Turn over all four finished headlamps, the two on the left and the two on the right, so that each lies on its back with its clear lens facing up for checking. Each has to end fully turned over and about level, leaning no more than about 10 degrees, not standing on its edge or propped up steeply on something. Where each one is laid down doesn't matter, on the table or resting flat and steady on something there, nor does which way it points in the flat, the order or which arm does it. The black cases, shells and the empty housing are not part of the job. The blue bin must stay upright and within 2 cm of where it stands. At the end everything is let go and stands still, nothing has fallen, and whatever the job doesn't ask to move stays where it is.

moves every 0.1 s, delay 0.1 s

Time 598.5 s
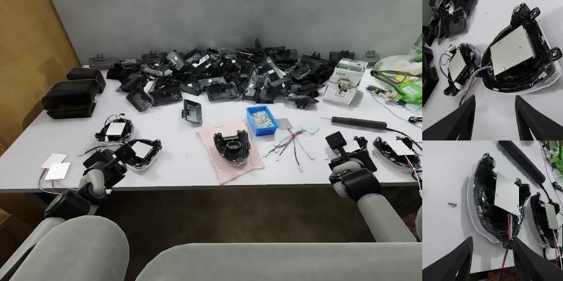C546 R615632360550548572568427502040e593600244 L428631358508548587551573455041e424586231

R504510504487494478500 L500513503505521524500
R505509505487494478500 L498506507508522524500
R508507505487495478500 L499507507509522524500
R509506507489496481500 L499510509508519522500
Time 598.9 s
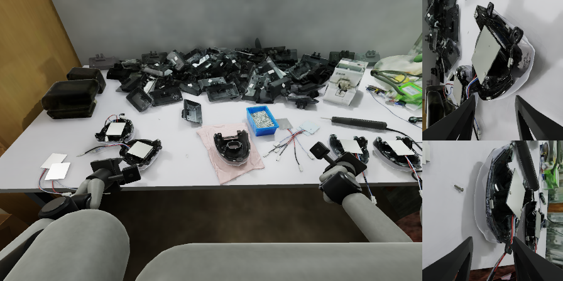C546 R614639360557547567544413523040e597596251 L429638358520546587509587452041e419581237

R510507509490497484500 L500510512508517519500
R508503506495498491500 L498501511506509510500
R504497503499500497500e498500502 L499494507503502502500
R503495501e497502498 L501494503
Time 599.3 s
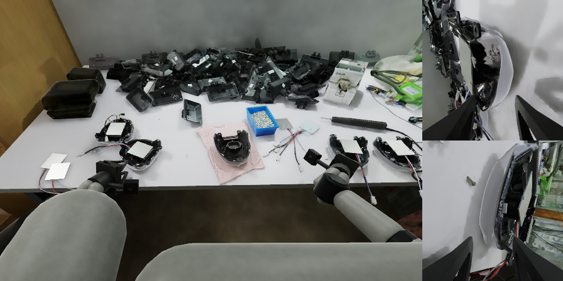C546 R617641362562544565530410532040e599592257 L429643360525545585487589457041e418580244

R501498500 L501495503
L500496502
L500496502
L500496502
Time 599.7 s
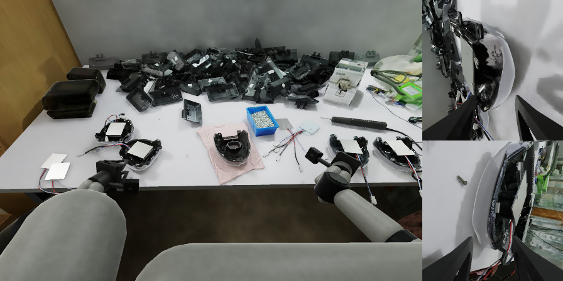C546 R617641363562544565530410532040e598593256 L429643360525545586487589457041e418580244

L500496502
L500496502
L500496502
L500496502
L500496502
L500497501
L500497501
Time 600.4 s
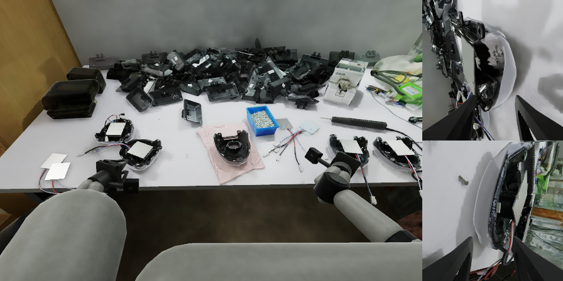C546 R617641363562544565530410532040e598593256 L429642361525545586487589457041e418580244

L500498501
L501498501
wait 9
R502501503 L500501502
R505505505 L500505504500499501500
R506507507 L500507505
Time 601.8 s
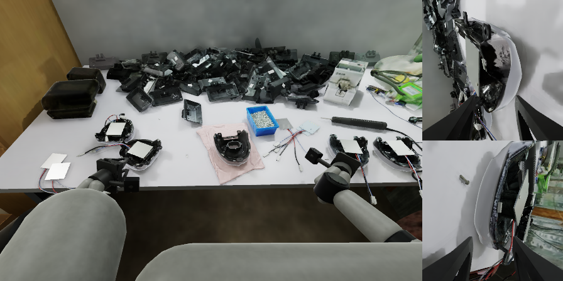C546 R618643362562545564531411533040e598593257 L430641362526543586487590459041e419581245

R505505509 L498511503
R504503509 L498510503
R503502507 L499508504
R504501506 L501506504
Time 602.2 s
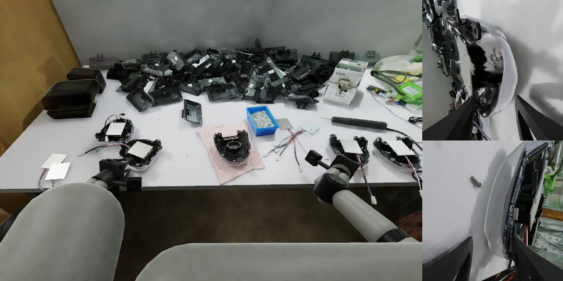C546 R620647364562546564531411533040e596594259 L429645364524544587487590458041e421583247

R504500507 L501505504e507508503
R505502507e493504502 L502504505e508508503
R505502507e493504502 L501506505
R504503506 L500507505
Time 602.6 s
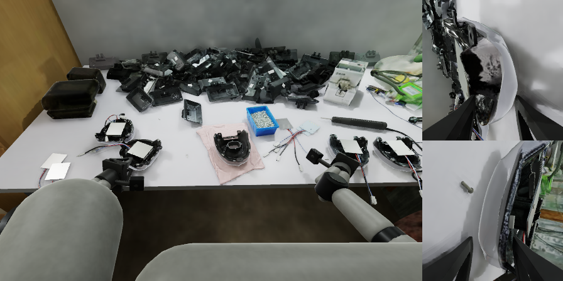C546 R622646367563543565530410531040e594595260 L430646366524543587487590459041e423586249

R503505505 L501506506
R501503503 L502506503
R502501503 L502504503
R504500504 L502506503
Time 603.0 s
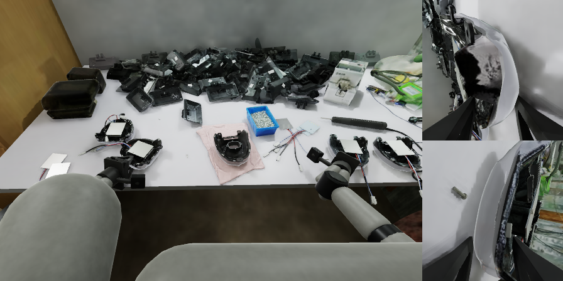C546 R623647369563543565529410531039e593595262 L430647368524542587487591460041e425587251

R503501503 L502507502
R502502501499499501460 L501509499498501500460
R500501501500499501460 L501510497498501500460
R500499501500499500472 L500506498498500500473e504504499
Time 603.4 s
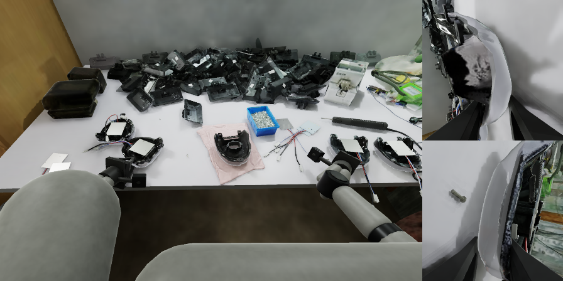C546 R623648370562544565530410532029e593595262 L430648370524542587487591460027e426587253

R500499501500500500472 L500505497498500500473
R500498501500500500472 L500505497498500500473
L500506495
R501501500 L501506496
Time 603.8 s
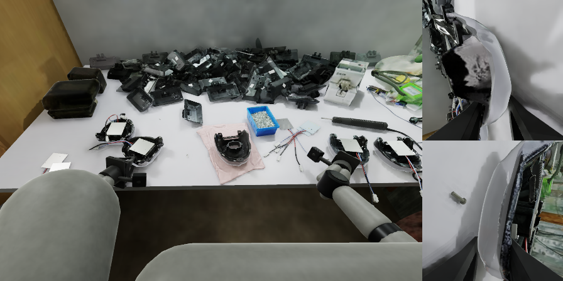C546 R623648370562544566530410532028e593595262 L430648370524543587487590459027e427588253

R500502501 L500507495
R501504500 L500507495
R500500500 L500500500500500500490
R500500500
hold
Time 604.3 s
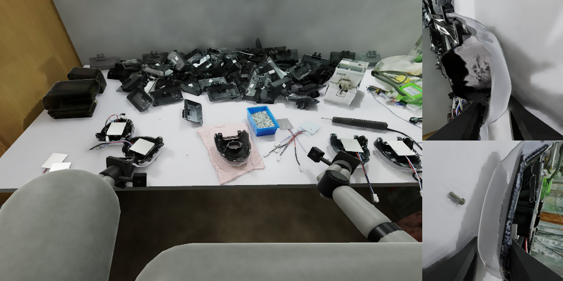C546 R624648370562543566529410531028e593595262 L431648370524542587487591460027e427588253

L499502498
L499502498
L499501499
hold
hold
L499502498
L499501499
L499501499
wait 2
R500494500 L499496499
R500488500 L499490499
R501475500 L500481499
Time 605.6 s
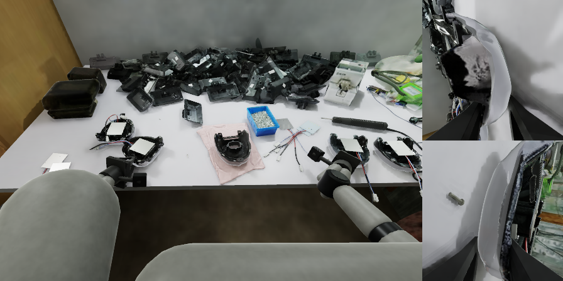C546 R624647370561545565531411532028e594594262 L431648370525543587487590459027e426588252

R501464501 L500472501
R503459503510503505490 L501465500499498493490
R504457506520505512490 L504462499498496485490
R505464505525507517490 L508467498496495477490
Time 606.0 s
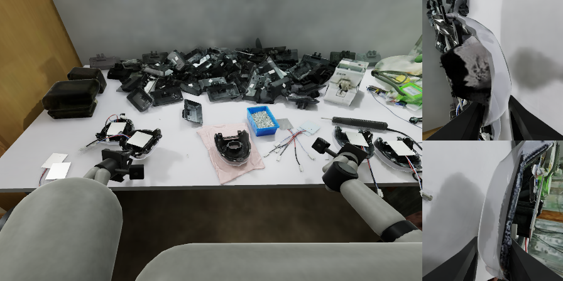C546 R625633371560543568541411520028e595595258 L431634371526541587499591458027e423586248

R499477504525507521490 L510477496494494473490
R498483503525507523490 L511483496494494471490
R500481505525506523490 L511483497494495471490
R501482505524506524490 L511485498493495470490
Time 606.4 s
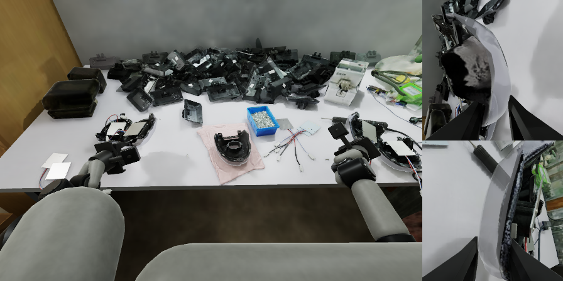C546 R625628372552538577569429489028e585602254 L435626369535536587537580452027e423586243

R502482505524506524490e459515503 L512486499492496470490
R502484505523505525490e459512507 L513489499492496470490
R500488506522504527490 L513489498491497470490
R501489506521504528490 L513491498490497471490
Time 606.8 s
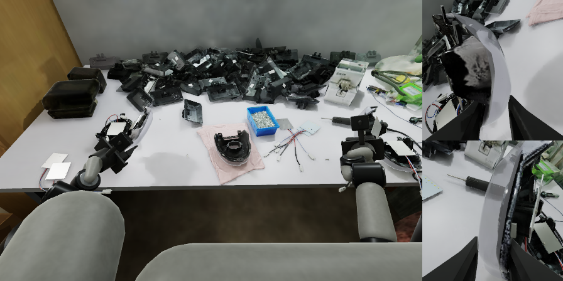C546 R625622375545530584588466466028e572607255 L439623369543530585569550448027e426589241

R503490505520503528490 L512491498490498471490
R503490506519502528490 L513492498490499471490
R502488508519502528490 L512493498489499471490
R502488509519501529490 L513493499488499471490
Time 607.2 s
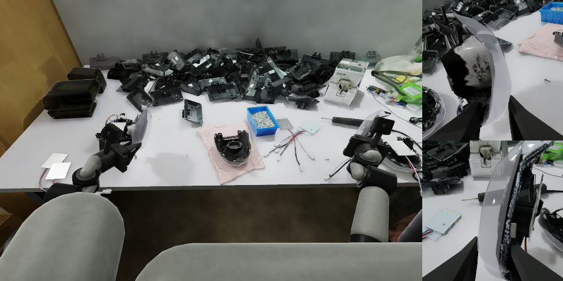C546 R626622376536525590591515460028e562608260 L442621368551524583584509446027e428592240

R502490508518501529490 L513493499488500472490
R502492508516500530490 L514494499488501472490
R501494509515499531490 L513493500488501472490
R501492509514498531490 L511493501487502473490
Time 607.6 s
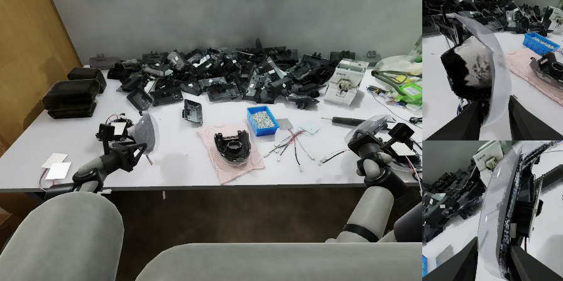C546 R627621378527517595573560468028e557605268 L448621367559517579579465449027e431594241

R501492509513498531490 L510495501486502473490
R500493510513497531490 L511497501485502473490
R500493511513496531490 L511497501486503473490
R500495510511495532490 L511499501485503474490
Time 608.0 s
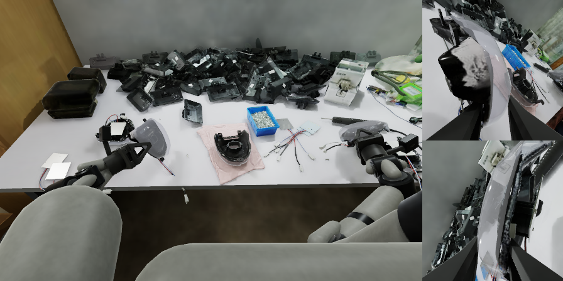C546 R628621380517511598538591483028e558600277 L451622366565511575558429460026e433595246

R502495510510495531490 L512501500484504474490
R503495510509495531490 L514504501483505474490
R504497510508494531490 L511506502483504475490
R504501509507493531490 L511509502486504480490
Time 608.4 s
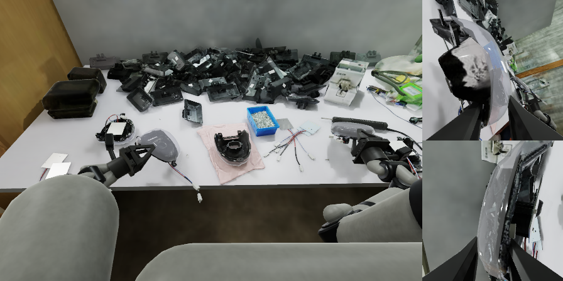C546 R628624382506503600492600497028e567592285 L455627365572504570525405480026e434595253

R506503509506493529490 L511513502490503484490
R508505506503496515490 L509512502496502491490
R509506504 L506508502500501496490
R506500504 L503504502
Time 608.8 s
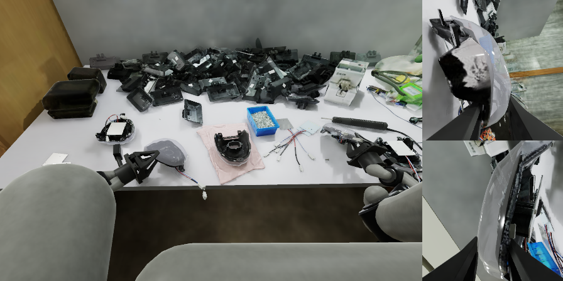C546 R628629384500500600466594500028e580584288 L458633365574500568511401488026e436595258

R504497502
R500500499496499496514 L500502499496500502514
R498503497492498492511 L498504498493500503512
R495506496490497491521 L497507497491500504522
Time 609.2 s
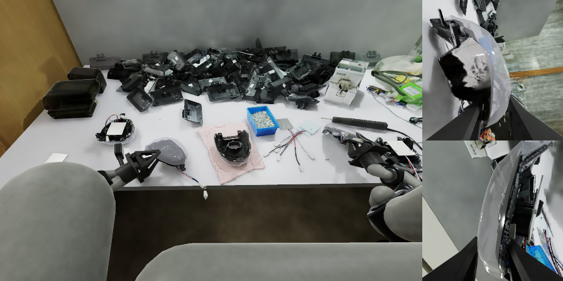C546 R631628384500503600471596497037e581584287 L458635366573505568514401493035e436595259

R491511496489496492512 L497502498492499502513
R490514495489495492517 L498502499492499503518
R492512496489495491512 L500501499492499502513
R493511498489495491514 L501503500492499502516
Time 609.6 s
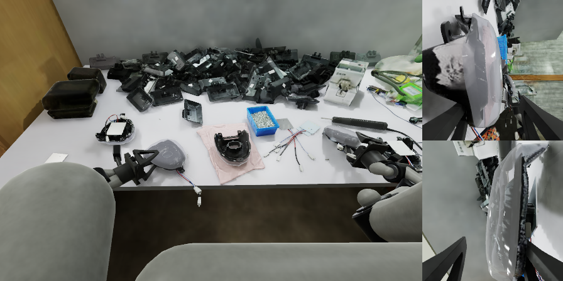C546 R629632383497517599483597483059e576587287 L456637365571517568518402505057e436595259

R491512500490495491508 L500503500492499502510
R491513499491495492505 L501505501492499502506
R494515498491496492500 L499506501493498502500
R496515498491496493500 L500504503494499502500
